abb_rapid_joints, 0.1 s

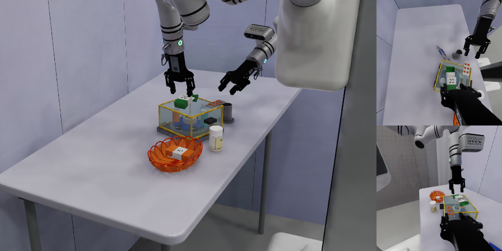R joints -14 98 -105 -90 -74 -59 83, 251 -104 130, 35 82 -45, 92 -39 -1, 41. L joints -71 -100 117 61 107 85 -132, 362 11 145, -4 -26 -97, -99 13 0, 52. Camera -151 1232 592, 34 -85 -39, -93 -37 1
T_ROB_R: MoveAbsJ [-13.9,98.4,-105.4,-89.6,-74.4,-59.1,82.6], vmax, fine, tool0;
T_ROB_R: g_MoveTo 41.1;
T_ROB_L: MoveAbsJ [-70.5,-100.4,117.2,60.5,106.7,84.7,-132.0], vmax, fine, tool0;
T_ROB_L: g_MoveTo 52.2;

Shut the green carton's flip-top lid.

T_ROB_R: g_MoveTo 41.9;
T_ROB_L: MoveAbsJ [-71.0,-100.7,117.2,60.0,106.5,84.7,-131.7], vmax, fine, tool0;
T_ROB_L: g_MoveTo 52.4;
